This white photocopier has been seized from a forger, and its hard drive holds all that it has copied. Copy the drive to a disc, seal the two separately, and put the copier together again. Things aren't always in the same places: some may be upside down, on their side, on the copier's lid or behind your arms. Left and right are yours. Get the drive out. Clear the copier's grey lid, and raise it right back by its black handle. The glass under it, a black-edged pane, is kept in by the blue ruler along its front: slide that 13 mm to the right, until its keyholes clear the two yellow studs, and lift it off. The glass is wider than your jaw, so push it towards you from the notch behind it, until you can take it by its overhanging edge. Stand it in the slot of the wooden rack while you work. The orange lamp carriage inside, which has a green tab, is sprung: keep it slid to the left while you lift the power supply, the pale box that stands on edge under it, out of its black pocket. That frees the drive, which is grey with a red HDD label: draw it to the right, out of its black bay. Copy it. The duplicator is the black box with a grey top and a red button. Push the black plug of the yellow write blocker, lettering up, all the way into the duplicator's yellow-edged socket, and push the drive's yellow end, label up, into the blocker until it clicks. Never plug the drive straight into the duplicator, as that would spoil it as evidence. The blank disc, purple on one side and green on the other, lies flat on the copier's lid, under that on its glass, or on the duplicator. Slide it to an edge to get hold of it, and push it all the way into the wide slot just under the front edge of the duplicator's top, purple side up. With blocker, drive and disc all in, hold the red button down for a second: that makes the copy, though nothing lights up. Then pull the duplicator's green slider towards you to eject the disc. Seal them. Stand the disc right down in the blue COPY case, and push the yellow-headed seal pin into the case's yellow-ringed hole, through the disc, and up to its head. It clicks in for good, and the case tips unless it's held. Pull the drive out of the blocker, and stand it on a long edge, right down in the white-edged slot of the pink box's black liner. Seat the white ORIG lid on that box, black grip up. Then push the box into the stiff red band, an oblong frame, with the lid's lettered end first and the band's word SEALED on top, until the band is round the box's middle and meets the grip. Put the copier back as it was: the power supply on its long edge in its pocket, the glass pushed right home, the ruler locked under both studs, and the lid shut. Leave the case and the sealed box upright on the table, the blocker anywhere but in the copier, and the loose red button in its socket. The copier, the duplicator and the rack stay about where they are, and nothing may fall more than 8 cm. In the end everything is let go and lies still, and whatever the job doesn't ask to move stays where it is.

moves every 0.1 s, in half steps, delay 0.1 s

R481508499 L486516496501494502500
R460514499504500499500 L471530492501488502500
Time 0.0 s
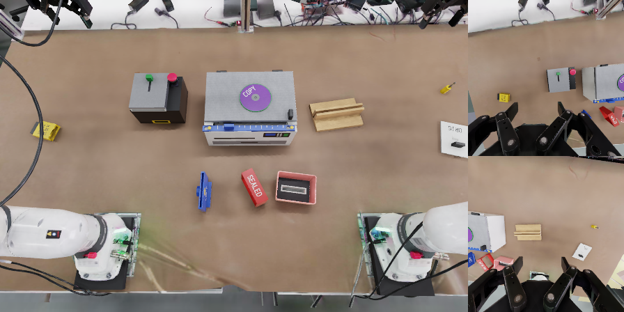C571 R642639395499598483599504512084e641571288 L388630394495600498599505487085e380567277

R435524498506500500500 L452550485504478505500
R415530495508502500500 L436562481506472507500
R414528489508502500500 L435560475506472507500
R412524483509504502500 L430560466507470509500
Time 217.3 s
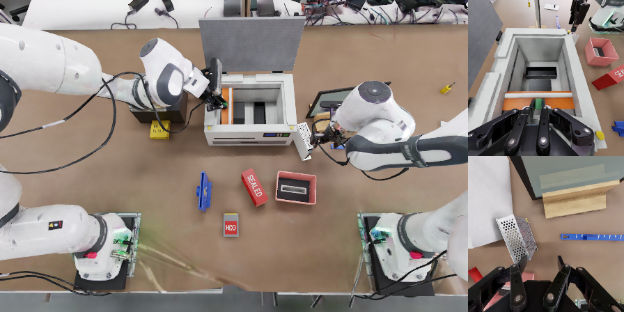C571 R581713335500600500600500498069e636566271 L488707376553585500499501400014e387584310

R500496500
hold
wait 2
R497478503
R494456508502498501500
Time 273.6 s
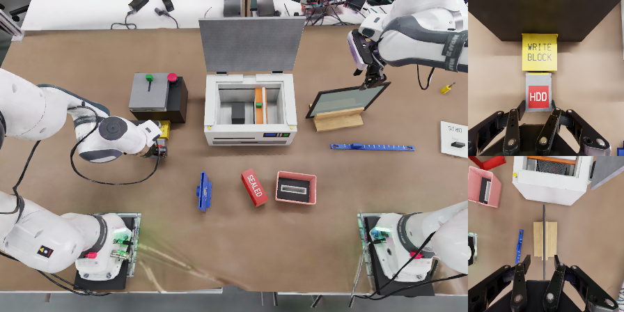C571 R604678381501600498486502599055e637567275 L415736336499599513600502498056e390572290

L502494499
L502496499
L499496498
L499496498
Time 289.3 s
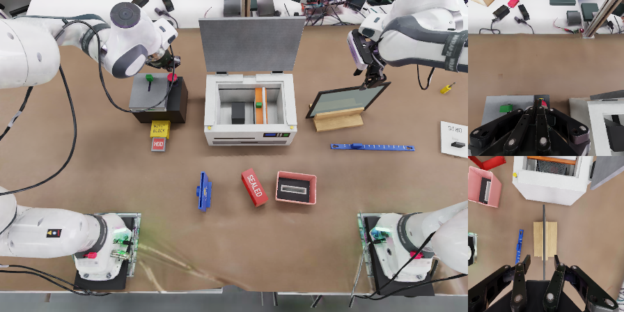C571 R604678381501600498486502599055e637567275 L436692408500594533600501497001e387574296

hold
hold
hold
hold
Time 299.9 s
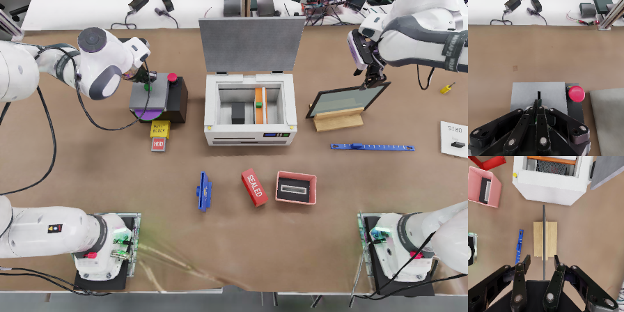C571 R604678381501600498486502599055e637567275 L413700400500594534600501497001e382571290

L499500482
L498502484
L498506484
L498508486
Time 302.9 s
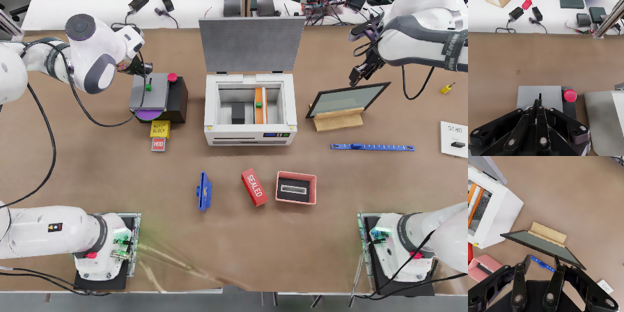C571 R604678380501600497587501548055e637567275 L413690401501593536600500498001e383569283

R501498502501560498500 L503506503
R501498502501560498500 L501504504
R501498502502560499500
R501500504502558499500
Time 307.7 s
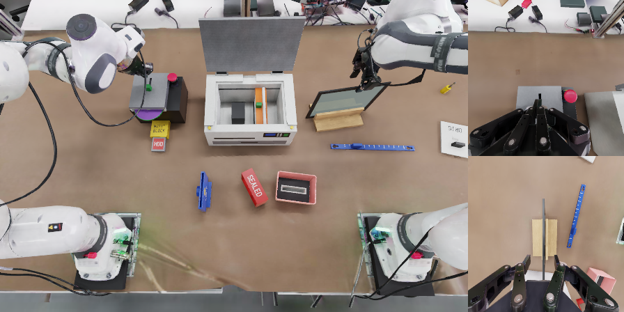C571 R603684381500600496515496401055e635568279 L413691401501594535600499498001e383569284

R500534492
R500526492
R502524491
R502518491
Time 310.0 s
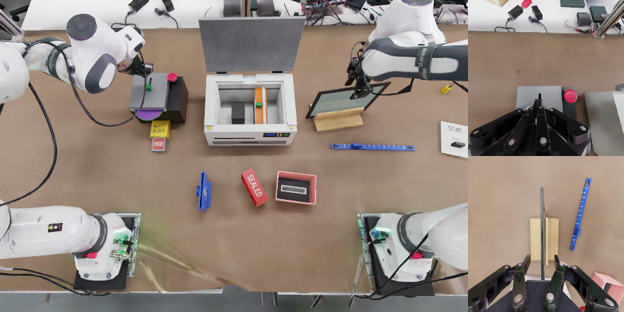C571 R603694380500600497514497401055e634569283 L413691401501594535600499498001e383569284

R501498498
hold
hold
hold
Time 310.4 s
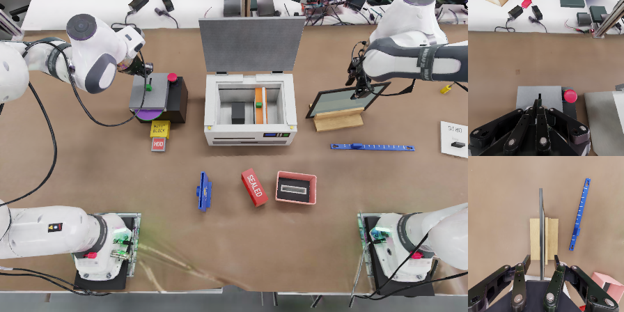C571 R603693380500600497514497401055e634569282 L413691401501594535600499498001e383569284

R500500500499500498460
R500500500500500500460
R500500500500500500460
R500500500500500500463
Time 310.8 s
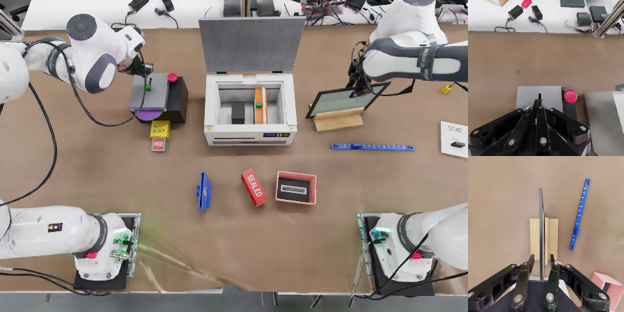C571 R603693380500600497514497401029e634569282 L413691401501594535600499498001e383569284

R500500500500500500479
R500500500500500500485
R500500500499500498494
R500500500499500498494
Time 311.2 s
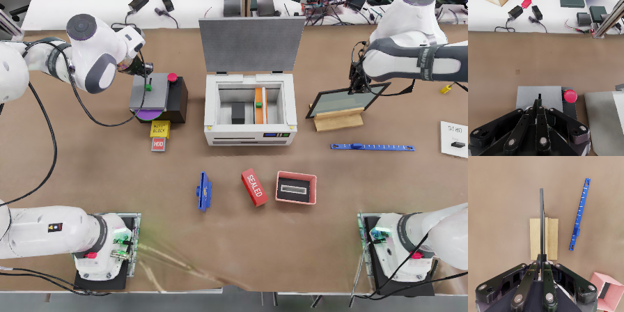C571 R603693380500600497514497401006e634569282 L413691401501594535600499498001e383569284

R500500500499500498494
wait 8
R501488502
R501476502
R501464502
R501454504
R504446505
R506442507
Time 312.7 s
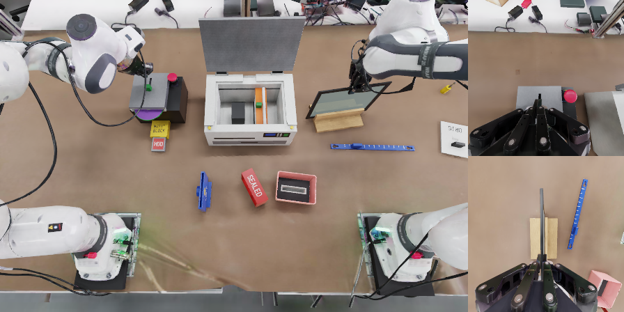C571 R602691379501600495514495401006e634569281 L413691401501594535600499498001e383569284

R506440507
R506442507
R505444509
R505448509
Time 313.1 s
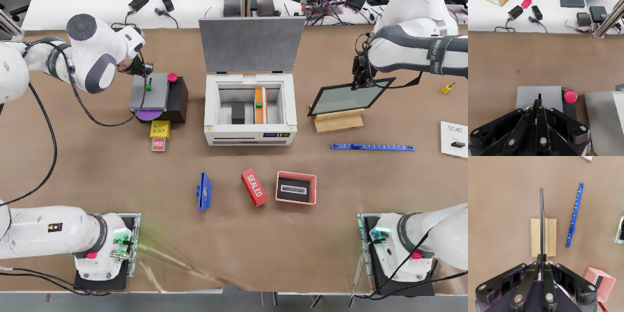C571 R602684379501600495514495401006e635568279 L413691401501594535600499498001e383569284

R505460509
R505470511
R505480511
R505484511
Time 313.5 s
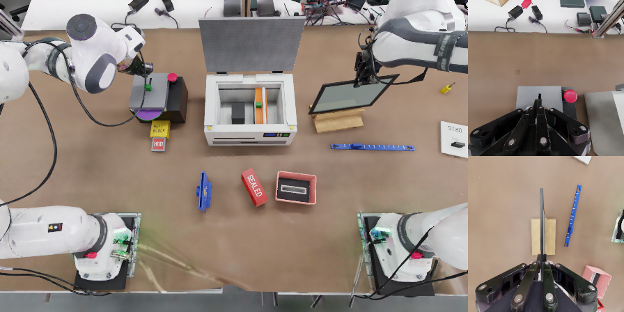C571 R602681379501600495514495401006e636568277 L413691401501594535600499498001e383569284

R505484511
R505484511
R505486509
R504488507
R503494503
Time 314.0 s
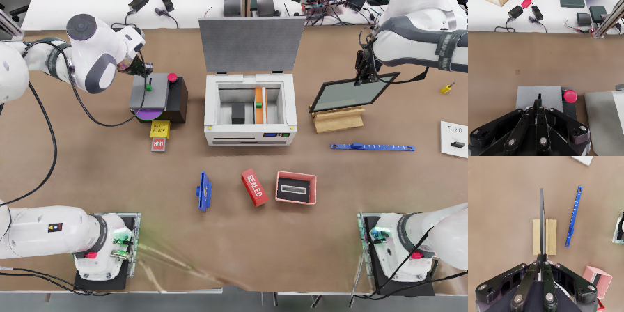C571 R602679380501600496514496401006e636568277 L413691401501594535600499498001e383569284

R504498501
R504502501
R504502501
R502502501
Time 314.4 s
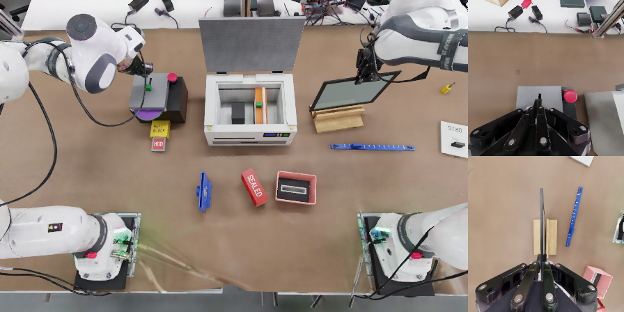C571 R603678380501600497514497401006e636567276 L413691401501594535600499498001e383569284

R502502499
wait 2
R499488496501488502494
R497472490501476502494
R493446475501460502494
R491422461501450502494
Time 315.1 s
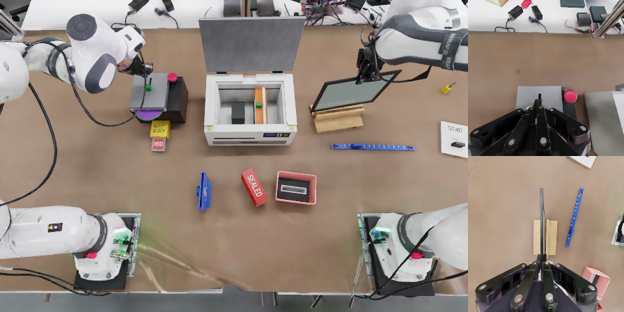C571 R603677380501600496519496402006e637567275 L413691401501594535600499498001e383569284

R487410446501444504494
R483406434501442504494
R485424440501440504494
R487446446501438504494
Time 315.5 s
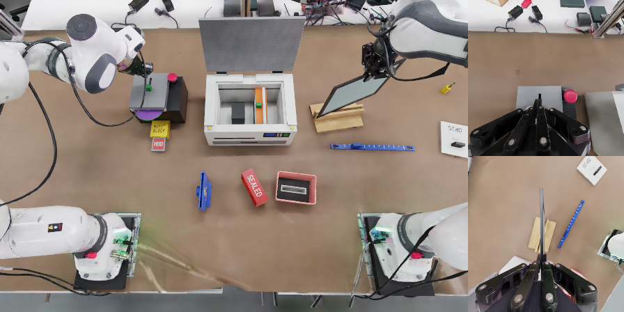C571 R602665373501600496543496410006e640566267 L413691401501594535600499498001e383569284

R490476463501420504494
R494496479501404504494
R495506489499380504494
R495508495500364506494
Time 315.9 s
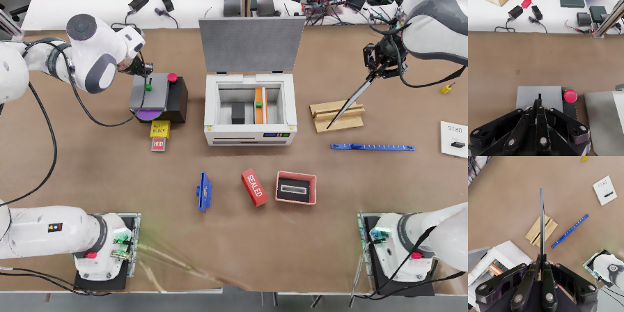C571 R602659368501600497575497434006e642565261 L413691401501594535600499498001e383569284

R493506496500354506494
R493504498500350506494
R491502496500350506494
R491502496500348508494
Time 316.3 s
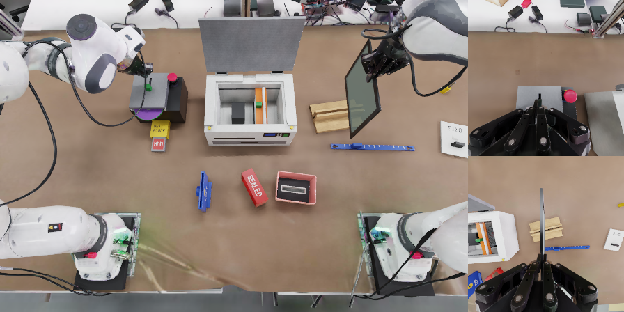C571 R602659368501600497600499501006e643565261 L413691401501594535600499498001e383569284

R490502494500348508494
R492500494500348506494
R492500494500348506494
R491500492500348506494
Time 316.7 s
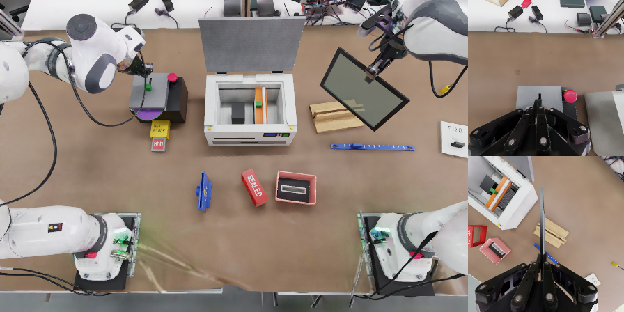C571 R602660369501600497570502571006e644565262 L413691401501594535600499498001e383569284

R491498492500348508494
R491498492500348508494
R491498492500348508494
R491498492500348506494
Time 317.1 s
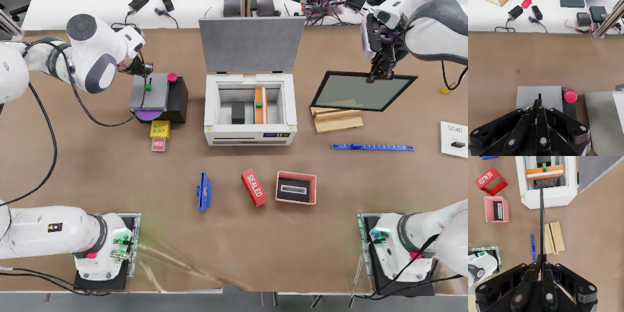C571 R602660369501600497500503600006e646566262 L413691401501594535600499498001e383569284

R490498493500348506494
R490498493500348506494
R490496493500348508494
R490496493500348508494
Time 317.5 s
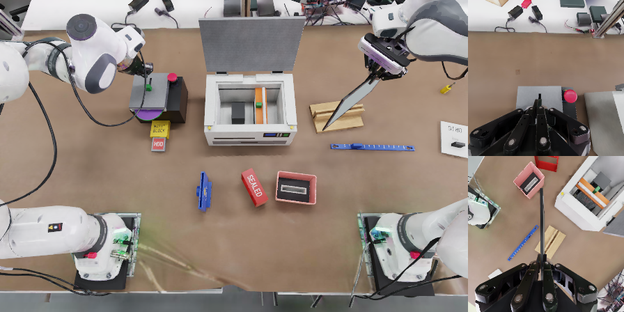C571 R602660369501600497430503571006e647566263 L413691401501594535600499498001e383569284

R490496493500360506494
R490496493500374506494
R488496493499416504494
R488496495501452504494
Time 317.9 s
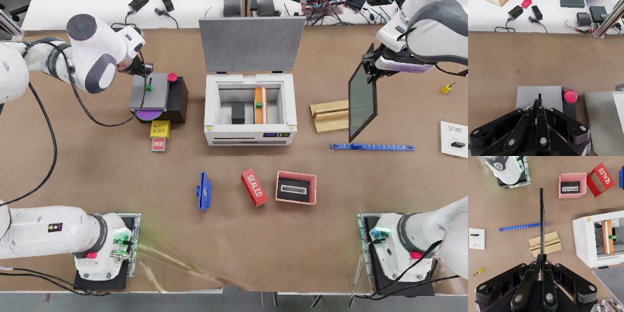C571 R602660368501600496401502511006e648566263 L413691401501594535600499498001e383569284

R490494494501476504494
R491494496501486504494
R491494496501490504494
R491494496501492504494
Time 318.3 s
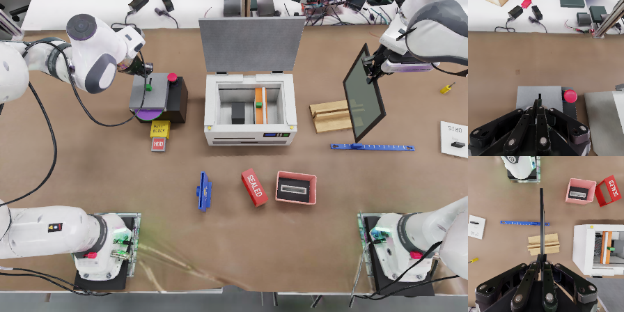C571 R602660368501600496400501499006e649566264 L413691401501594535600499498001e383569284

R491496496501494502494
R493498496
R497500497
hold
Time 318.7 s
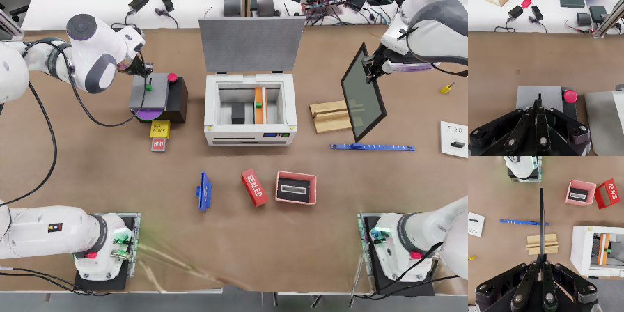C571 R601659368500600497400500496006e649566263 L413691401501594535600499498001e383569284

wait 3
R484500494502490491494
R466496489503480480494
R446494480504470470494
R431492478507466465494
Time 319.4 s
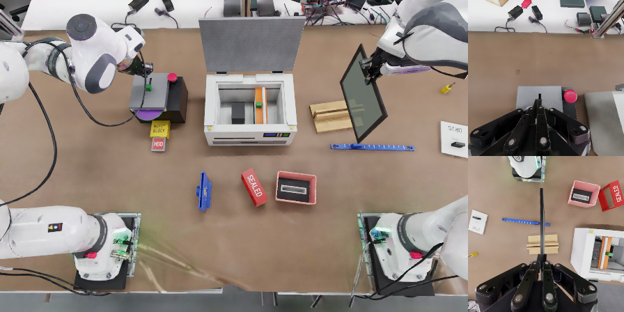C571 R599659366505600498401505489006e649566263 L413691401501594535600499498001e383569284

R423492478510466462494
R420494483511468459494
R418500484511470459494
R415506485513470459494
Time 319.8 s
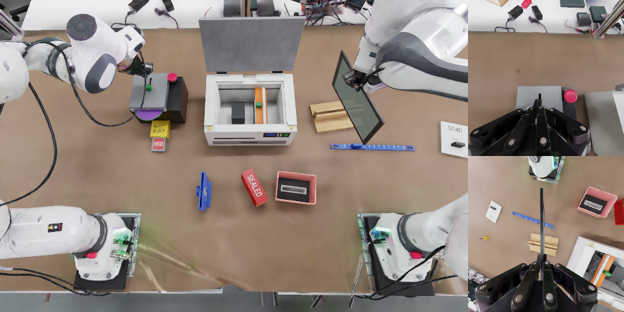C571 R589657360522597506407522470006e646566263 L413691401501594535600499498001e383569284

R410512484516470460494
R407514481516470460494
R428514489513482471494
R427514485513482473494
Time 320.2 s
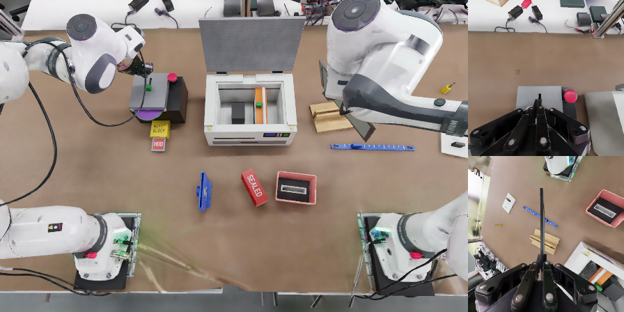C571 R577657354536591519420541456006e640566264 L413691401501594535600499498001e383569284

R427514485515480473494
R438512488514482475494
R427514479516482475494
R421516472518480474494
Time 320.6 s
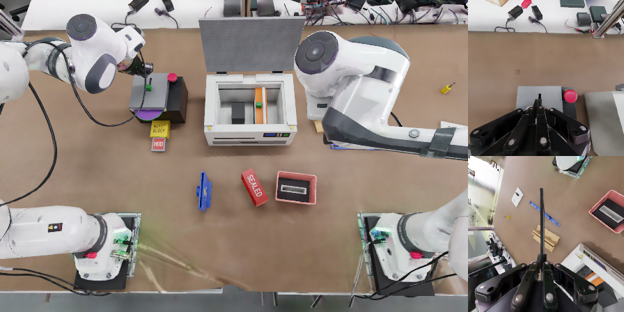C571 R569658349543585530431552450006e635566265 L413691401501594535600499498001e383569284

R429516478514482477494
R421520471516480477494
R418522469518478476494
R426522473517480479494
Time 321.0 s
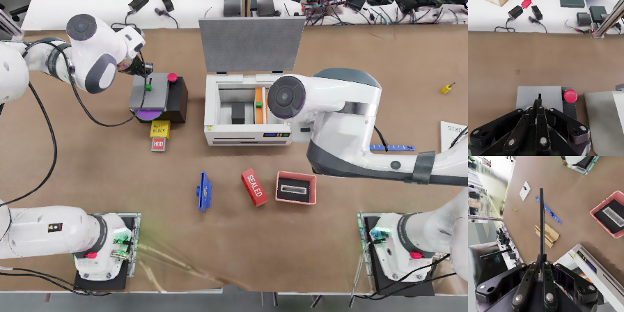C571 R560658343546578542443562447006e630566265 L413691401501594535600499498001e383569284

R420524467519480478494
R417524463521478479494
R424524468519480480494
R420528460520478482494
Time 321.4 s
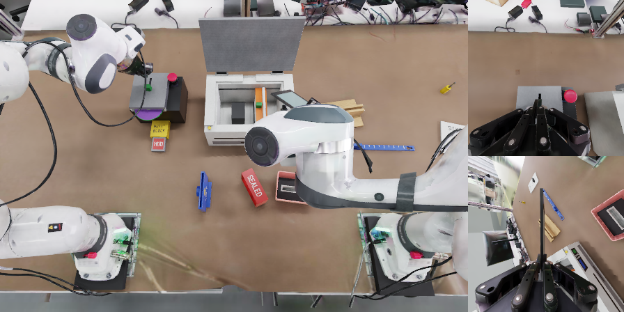C571 R550659337546569555456572446006e624567265 L413691401501594535600499498001e383569284

R418530459522476481494
R425530463520480484494
R421534458522478483494
R419538457524476483494
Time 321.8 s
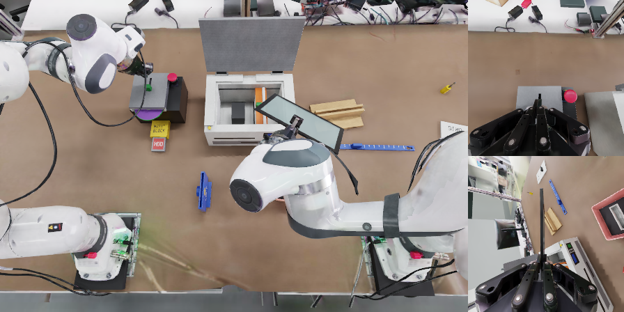C571 R540661330542560568468580449006e618569264 L413691401501594535600499498001e383569284

R427536463521480486494
R425544457523478485494
R425548455525474487494
R436544464521478488494
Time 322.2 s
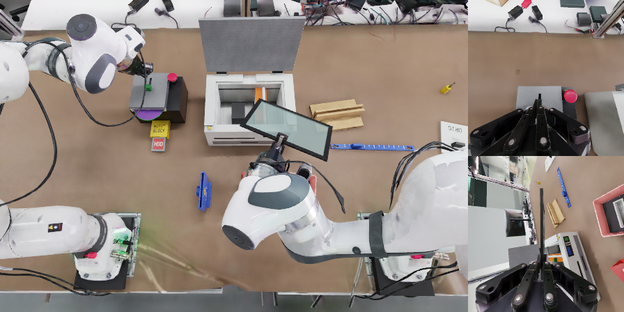C571 R531663323535549580480587455006e611571263 L413691401501594535600499498001e383569284

R435554460524476489494
R434560458526474488494
R445554468521480492494
R449564467523478492494
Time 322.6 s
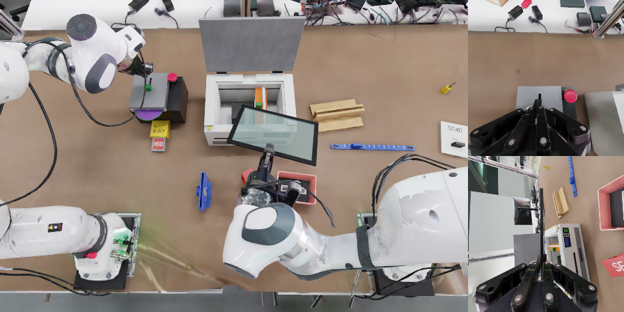C571 R522667317524538589490593464006e604574262 L413691401501594535600499498001e383569284

R454566471523478493494e432542486
R460564476521480494494e436540487
R469566480519482495494
R478562488517484495494
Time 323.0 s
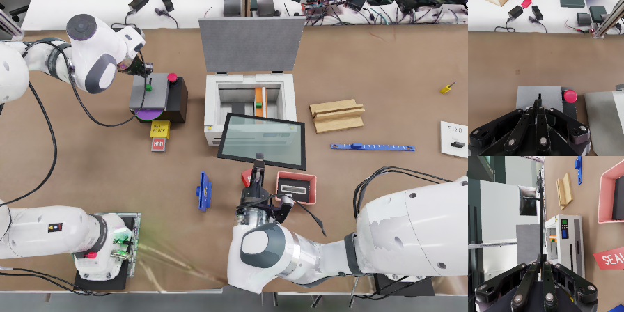C571 R515673312513528595495596472006e597578260 L413691401501594535600499498001e383569284

R486556494517486495494
R491550496515490496494
R496542499512492497494
R498540499510494497494
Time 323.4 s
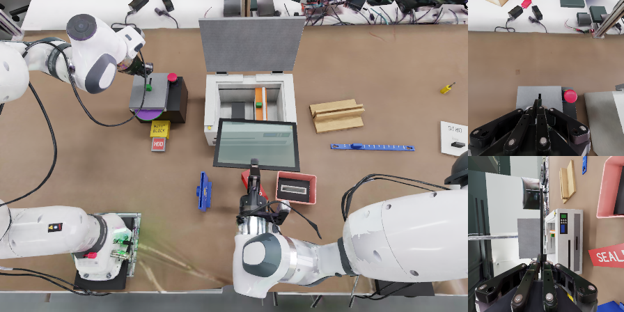C571 R512678310506522597498598478006e593581259 L413691401501594535600499498001e383569284

R498538499510494497494
R499540498510494497494
R499542498512492497494
R501542498509494495494
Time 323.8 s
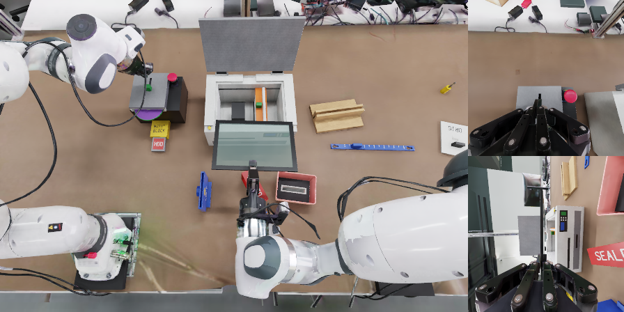C571 R510680310502519598499598481006e591582258 L413691401501594535600499498001e383569284

R504536499507498496494
R504532501505500496494
R505526503
R503524503
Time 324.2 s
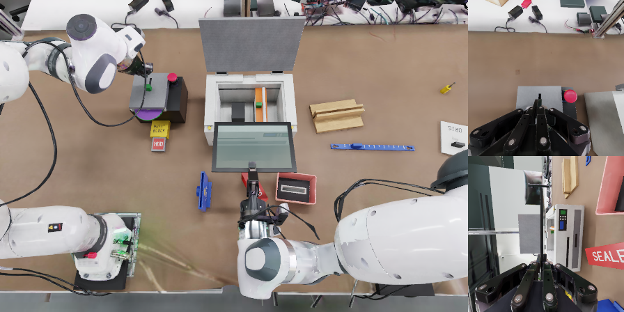C571 R510682309500517599500599483006e590583258 L413691401501594535600499498001e383569284

R503526503
R505526503
R502524501
R502520501
R498510501
hold
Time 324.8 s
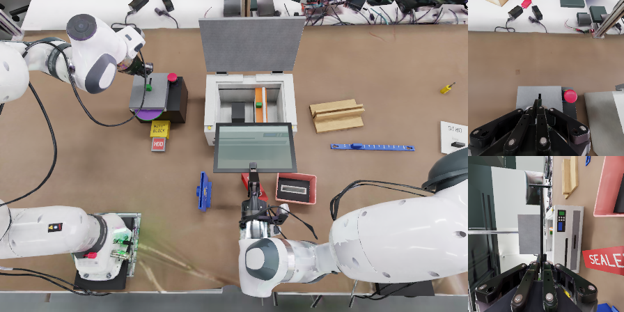C571 R511685310501515599501599485006e588585258 L413691401501594535600499498001e383569284

R496494499
R496494499
R500496500
hold
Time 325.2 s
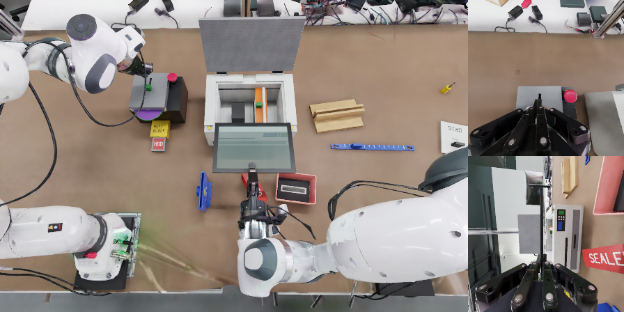C571 R510685310501515599500599485006e587585258 L413691401501594535600499498001e383569284

hold
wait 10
R500514500
R498524501
R498526501
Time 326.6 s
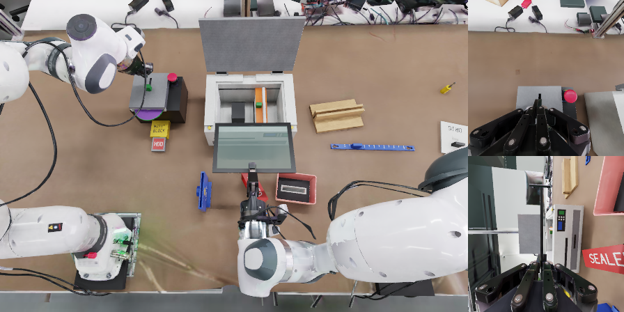C571 R510685310501515599501599485006e587585258 L413691401501594535600499498001e383569284

R494534502
R492538500
R490538501501500502494
R485538500
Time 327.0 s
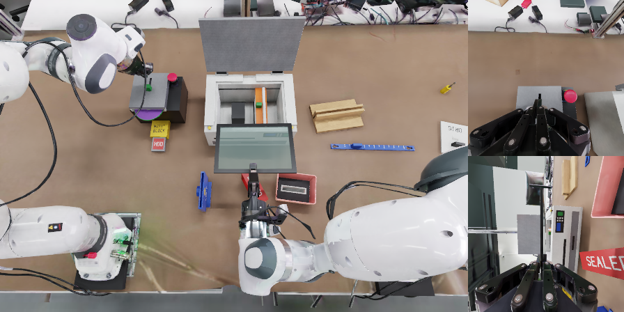C571 R511688310501515599503599485006e586586258 L413691401501594535600499498001e383569284

R483536499
R479534500502498506494
R479532500502498508494
R477526500502498508494
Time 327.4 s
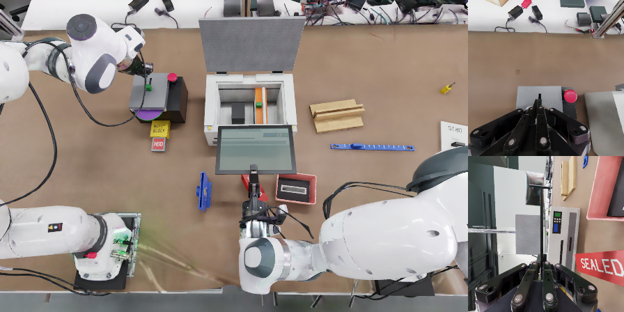C571 R512691310502515599504599485006e584588258 L413691401501594535600499498001e383569284

R479522500502498508494
R479516500502498508494
R479512500502498508494
R479510500502498508494
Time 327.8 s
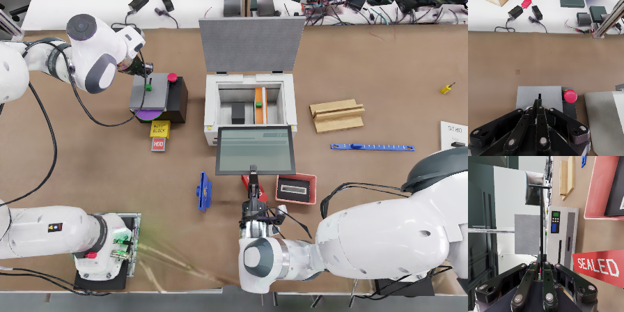C571 R512693310502515599504599485006e583589258 L413691401501594535600499498001e383569284

R479510500502498508494
R483512499502498506494
R489510499
R496506499
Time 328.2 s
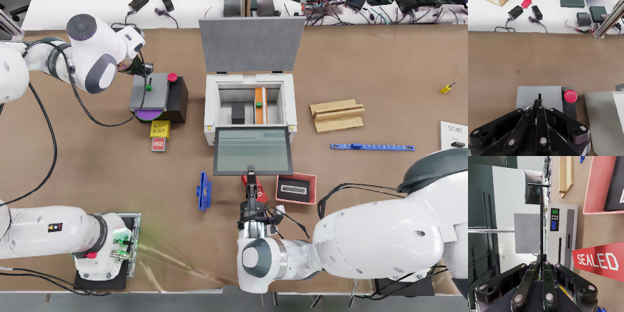C571 R510694310500514599502599486006e582590258 L413691401501594535600499498001e383569284

hold
R501496502
R502494501
R502494501
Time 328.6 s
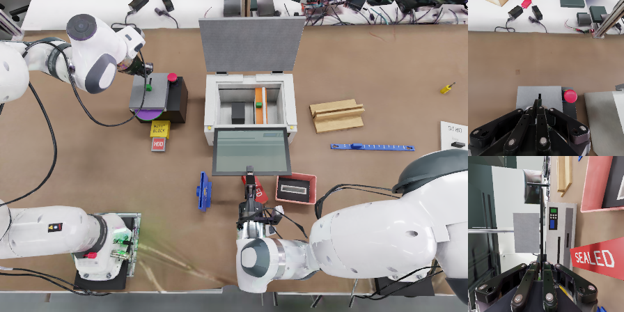C571 R509695310500514599501599486006e581591258 L413691401501594535600499498001e383569284

R502494499
R502494499
R502496499
R502496499
R502496499
R502496499
R502496499
R502496499
R502496499
R502496499
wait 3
R502506501
R504516501
R504520507
R504524513
R500522523
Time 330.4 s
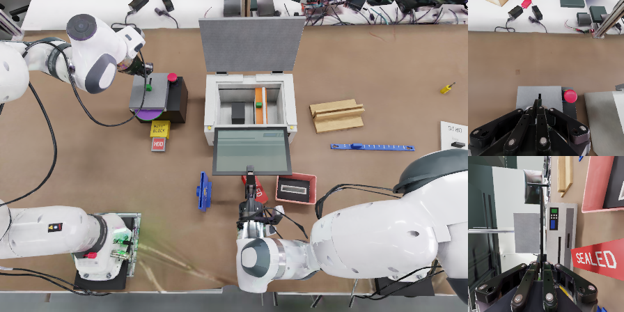C571 R509695310500514599501599486006e581591258 L413691401501594535600499498001e383569284

R499522532
R499522540
R499524546
R499524554
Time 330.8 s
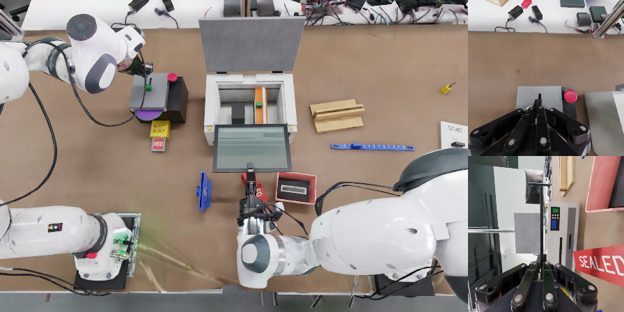C571 R509694313500512599501599488006e581591259 L413691401501594535600499498001e383569284

R500522560
R500522565
R501520568
R501520568
